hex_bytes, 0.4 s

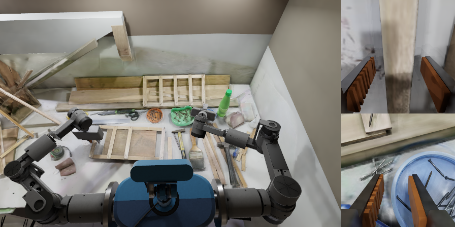R 202 1079 726, 20 74 64, 96 -1 -29, 20. L -438 1070 520, 0 100 1, 100 0 -4, 41. Camera 1100, -1 83 55, 100 1 0

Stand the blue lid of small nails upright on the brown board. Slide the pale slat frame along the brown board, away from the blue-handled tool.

7EC80E82A8038017FEB377FF80081E800800800699
